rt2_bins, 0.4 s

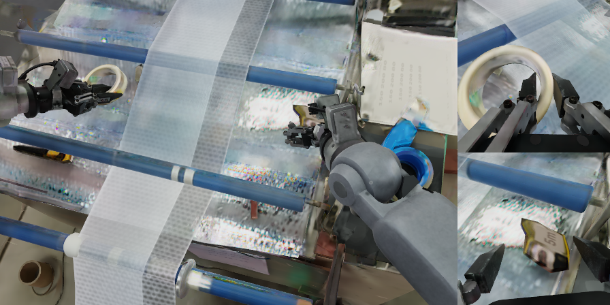R 630 -159 55, 67 31 -67, 42 -91 0, 88. L 616 272 105, 55 -58 -60, -69 -72 6, 19. Camera 196 -168 822, 39 20 -90, 19 -97 -13

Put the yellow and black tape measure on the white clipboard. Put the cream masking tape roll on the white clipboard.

0 134 126 114 128 128 128 1 128 128 128 128 128 128 255
